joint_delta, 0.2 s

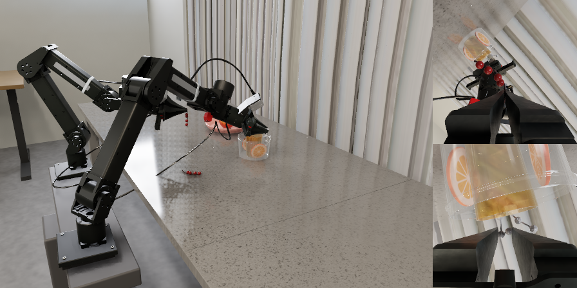R joints 30 127 97 -2 39 36, 568 -39 95, 88 -21 -42, 32 92 23, 17. L joints -22 66 24 33 3 41, 348 114 147, 92 -38 -14, 37 66 65, 2. Camera -31 -1004 457, 38 86 -34, 91 -41 0

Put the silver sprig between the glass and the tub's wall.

R500504495503499502483 L500500500500500500498
